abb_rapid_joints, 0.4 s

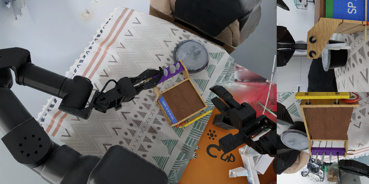R joints -88 -83 93 -118 6 -23 35, 452 -152 239, 40 65 -65, 34 55 76, 56. L joints -77 74 -103 -150 -106 -1 -49, 414 73 228, 82 -51 -25, 52 85 -1, 13. Camera 164 18 1035, 19 11 -98, 49 -87 0
T_ROB_R: MoveAbsJ [-88.0,-83.1,93.4,-118.2,5.9,-22.5,35.2], vmax, fine, tool0;
T_ROB_R: g_MoveTo 56.0;
T_ROB_L: MoveAbsJ [-76.6,74.0,-102.6,-149.7,-106.2,-1.4,-49.0], vmax, fine, tool0;
T_ROB_L: g_MoveTo 12.5;

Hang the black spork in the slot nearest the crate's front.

T_ROB_R: g_MoveTo 56.5;
T_ROB_L: MoveAbsJ [-75.4,73.5,-103.4,-148.8,-108.0,-0.5,-48.8], vmax, fine, tool0;
T_ROB_L: g_MoveTo 0.0;
